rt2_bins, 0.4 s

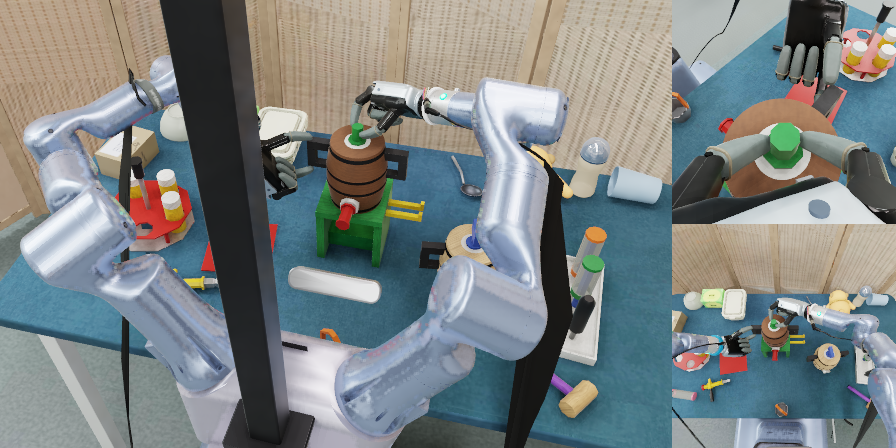R 494 19 301, -47 60 -65, 77 63 2, 19, tips 3 77 130, 5 121 137, -7 87 84, -25 86 81, -44 91 80. L 481 112 238, 60 -80 1, 0 -1 -100, 68, tips -1 51 138, 0 138 146, 11 83 87, 29 84 82, 48 90 80. Camera -438 -171 1050, 67 17 -72, 24 -97 0

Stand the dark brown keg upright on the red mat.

0 128 128 127 128 127 129 151 128 124 129 128 133 129 128 128 128 128 128 128 128 128 128 128 128 128 127 128 128 123 128 131 128 128 126 128 128 128 128 128 128 128 128 128 128
